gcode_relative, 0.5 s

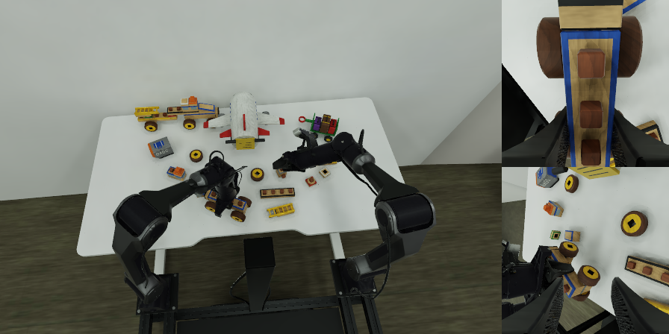R 316 -104 197, 17 72 -67, 17 -69 -71, 43. L 252 69 87, 2 -5 -100, 90 -43 4, 31. Camera -145 19 1007, 50 -3 -87, -7 -100 -1

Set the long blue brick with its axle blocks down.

T1 G91 G1 X0.0 Y0.0 Z0.0 A0.0 B0.0 C0.0 S43.3
T2 G91 G1 X-0.7 Y-0.6 Z-13.8 A0.1 B0.3 C0.3 S0.0
